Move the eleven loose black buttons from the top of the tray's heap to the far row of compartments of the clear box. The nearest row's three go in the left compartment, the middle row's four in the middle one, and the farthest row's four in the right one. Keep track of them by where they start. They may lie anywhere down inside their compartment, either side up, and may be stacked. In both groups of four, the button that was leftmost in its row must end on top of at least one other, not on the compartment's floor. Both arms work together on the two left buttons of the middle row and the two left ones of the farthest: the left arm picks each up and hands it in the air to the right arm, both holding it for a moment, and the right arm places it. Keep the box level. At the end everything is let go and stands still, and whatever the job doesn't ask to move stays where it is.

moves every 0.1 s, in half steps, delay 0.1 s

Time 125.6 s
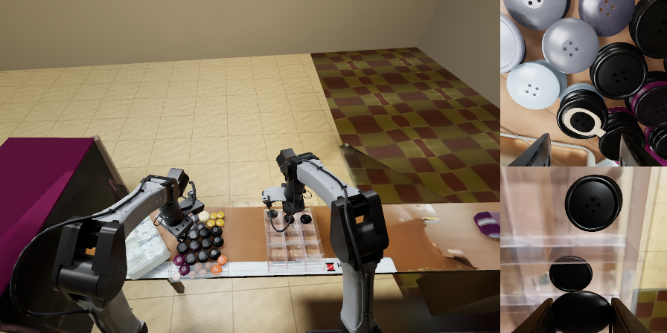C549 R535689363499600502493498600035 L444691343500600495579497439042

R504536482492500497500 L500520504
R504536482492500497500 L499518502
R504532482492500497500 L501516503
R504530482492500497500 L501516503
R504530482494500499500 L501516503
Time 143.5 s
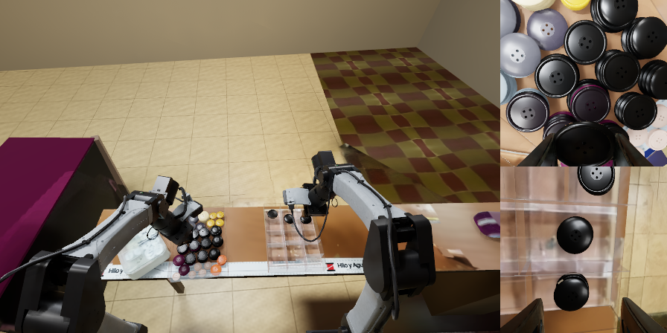C549 R544679359470593519488477596049 L454683338530595510580480443035

R383414464533448598500 L636406536508522389500
R382410462534446599500 L635406530505524387500
R386404457533446601500 L629400527503524386500
R389398451533446601500 L626398518497524385500
R392396446530448599511 L618406501486526390500
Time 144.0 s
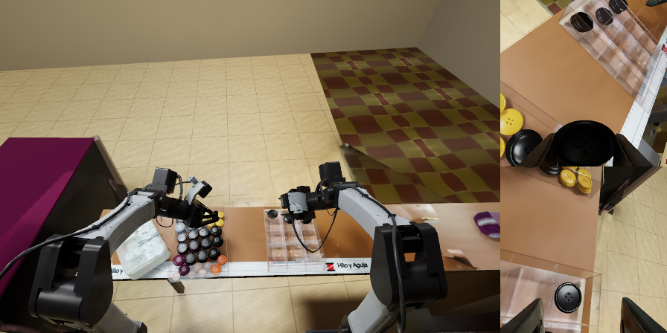C549 R525671357420556521485447583049 L477670351582555516548450428035

R395404439522446596511 L610420479469532398500
R402426431501450578505 L580452458450532426500
R414464422467454553500 L551484452432530455500
R443502441443468523500 L532504461432524476500
R464510463444480507500 L519512474439518492500
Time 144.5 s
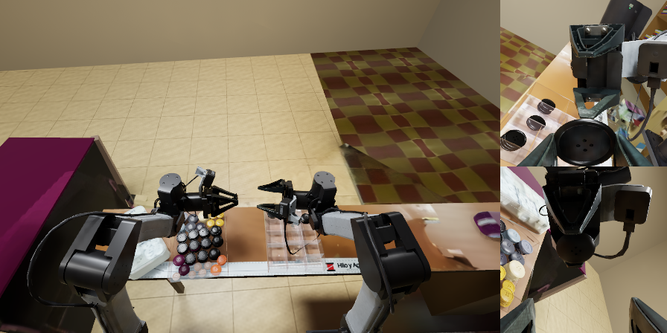C549 R506656353400501505502416554059 L493655354600502508508447416035

R483500482464490501500 L512508484456512498500
R489496488481492500500 L510500488477508500500
R492496490490494501500 L512500489486508500500
R492496490496494500500 L512500489490508501500
R492496490496494500500 L510500492493506500500
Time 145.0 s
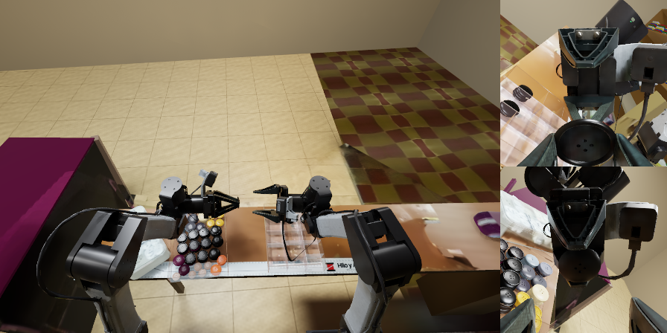C549 R504656351400499501501428569059 L494657352600501503503430428035

R492496490 L505496496
R493492493 L502496501
R496492495 L502496501
R498492499 L501496503
R499492502 L501496503
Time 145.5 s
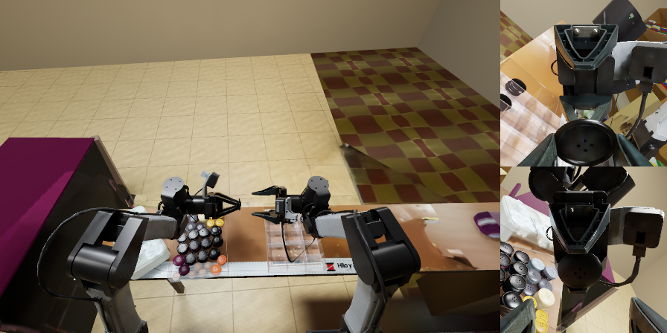C549 R503657349400500498499429571059 L495657351600501501501428431035

R499492502 L501496503
R499492502 L501496503
R499492502 L501496503
R499492502 L501496503
R499492502
R499494502
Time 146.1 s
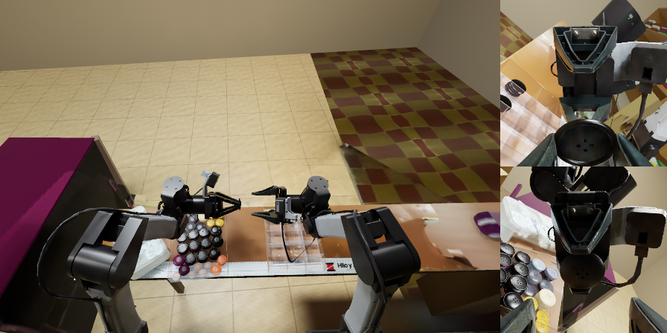C549 R503657349400500498499429571059 L495657351600501501501428430035

R499494502
R500496500
hold
hold
hold
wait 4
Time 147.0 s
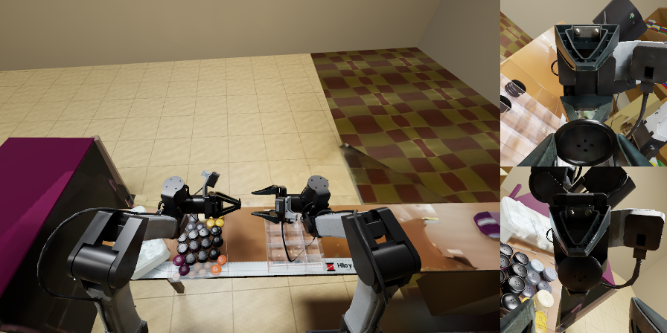C549 R503656349400500498499429570059 L495657352600501501501428430035

hold
R485500498
R473500497
R473500497
R475500506
R479500511
R479502511
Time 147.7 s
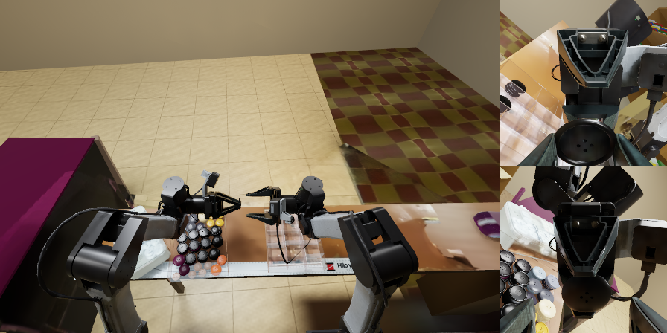C549 R499655347400499495497428570059 L495657352600501501501428430035

R482506510
R485508509
R484508511498506499500
R484510511498506499500
R485510512
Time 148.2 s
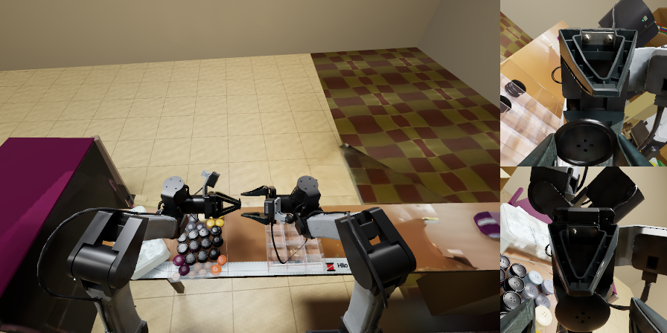C549 R495655347400499496498428569059 L495657352600501501501428430035

R491510511
R495512511
R498514511
R498514511
R498514511
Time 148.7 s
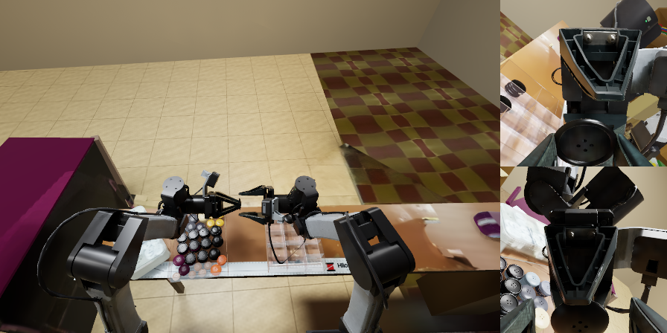C549 R494654347400499497498427569059 L495657352600501501501428430035

R498514511
R499514509
R499514506
R500512504
R499506502
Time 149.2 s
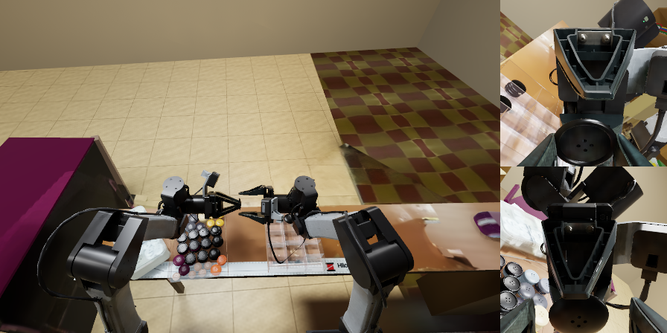C549 R494655348400500498499428569059 L495657352600501501501428430035

hold
hold
hold
R500500500500498500473
R500500500500498500473
R500502500498498499487
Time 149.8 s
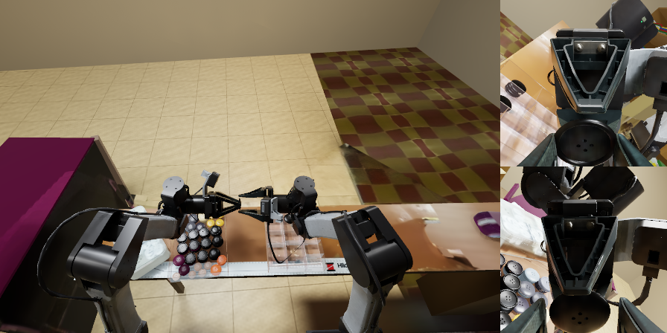C549 R493656349400500498499428570040 L495657352600501501501428430035

R501500498
hold
hold
hold
hold
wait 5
